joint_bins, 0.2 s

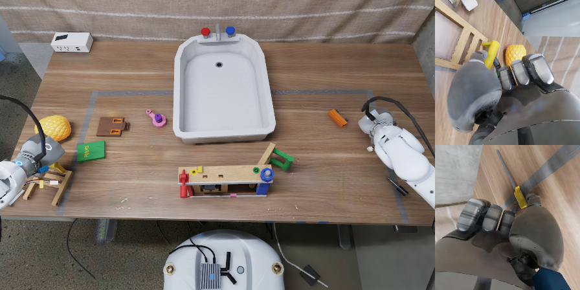R joints -19 -67 -59 -84 -60 -7 30, 606 -516 15, 2 -68 -73, -100 -1 -1, 35, tips -51 -140 234, -48 -184 234, -20 -142 134, 1 -143 131, 21 -149 123. L joints 71 63 -13 -99 76 -30 -24, 504 533 68, 14 68 -72, 97 -23 -3, 16, tips -62 153 217, -62 178 218, -32 149 122, -11 150 120, 9 156 112. Camera 158 9 845, 46 1 -89, -1 -100 -1

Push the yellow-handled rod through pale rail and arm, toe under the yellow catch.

128 129 128 128 128 127 128 73 129 126 128 129 130 128 128 128 128 128 128 128 128 128 128 128 128 128 128 128 128 128 0 128 128 128 128 128 128 128 128 128 128 128 128 128 128 128
